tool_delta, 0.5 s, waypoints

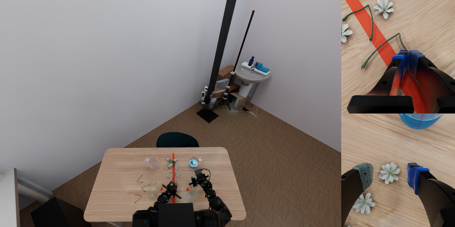R 181 1204 445, -24 77 59, 93 0 37, 45. L 22 1238 387, 46 57 68, 83 -1 -56, 3. Camera 1249, -1 72 69, 100 2 0

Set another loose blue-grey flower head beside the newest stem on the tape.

R500498501500500500501 L500499503499500501510
